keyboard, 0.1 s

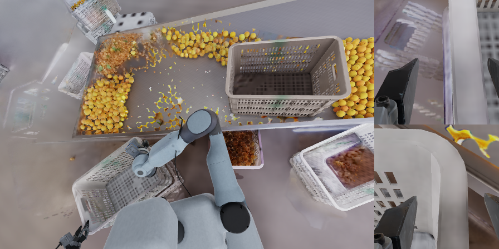R -529 902 246, -47 69 55, 76 0 65, 50. L -834 898 -211, -41 69 59, 82 0 57, 49. Camera 1429, -23 91 34, 97 25 0

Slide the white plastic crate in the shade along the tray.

R> d1 r3 L> r4 z2
